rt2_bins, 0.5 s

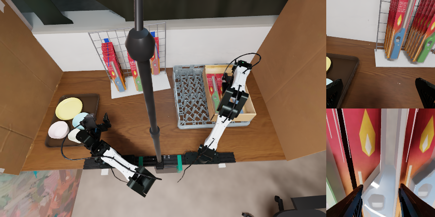R 373 -449 141, 0 0 -100, -4 -100 0, 44. L 223 337 200, 99 6 -13, 7 -99 12, 91. Camera -186 -19 976, 49 -1 -87, -4 -100 -1

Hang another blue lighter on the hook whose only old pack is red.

0 128 127 130 127 126 128 255 128 128 128 128 128 128 0
